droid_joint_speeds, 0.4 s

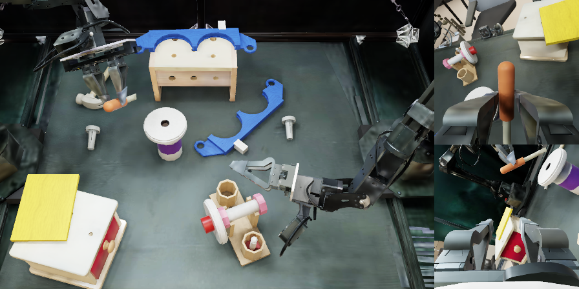R joints 42 5 50 -114 69 35, -113 -69 191, 27 96 -8, 38 -19 -91, 32. L joints 40 -4 28 -45 87 147, 48 172 187, -71 -24 -66, -2 94 -33, 20. Camera -500 -11 857, 55 -3 -84, -2 -100 2

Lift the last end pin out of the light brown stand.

[-0.01, -0.02, -0.01, 0.01, 0.00, 1.86, 0.50, -0.24, -0.03, 0.12, 0.41, -0.34, 0.15, 0.91]
